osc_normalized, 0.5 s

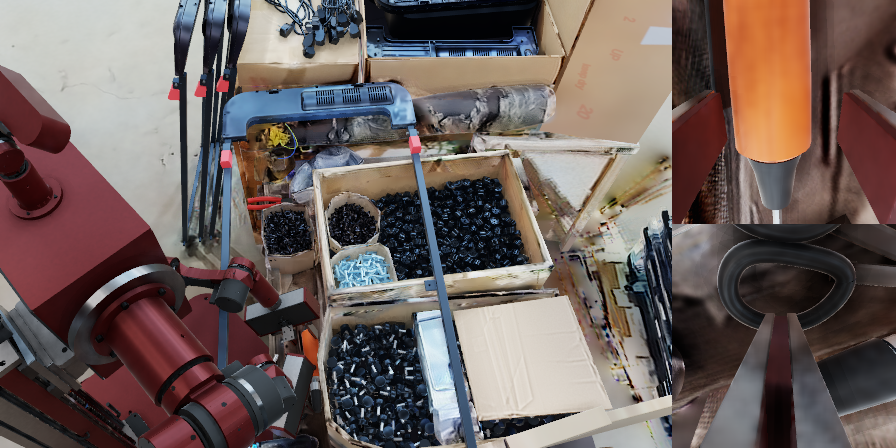R 180 -323 29, 19 -19 -96, 85 53 6, 0. L 292 -188 36, 19 -41 -89, -74 54 -40, 51. Camera -24 -636 1367, 38 40 -84, 72 -69 0

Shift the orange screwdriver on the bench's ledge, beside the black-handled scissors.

[-0.002, 0.002, -0.003, 0.002, 0.002, 0.001, 1.00, 0.029, -0.054, -0.073, -0.009, -0.001, 0.001, 0.08]
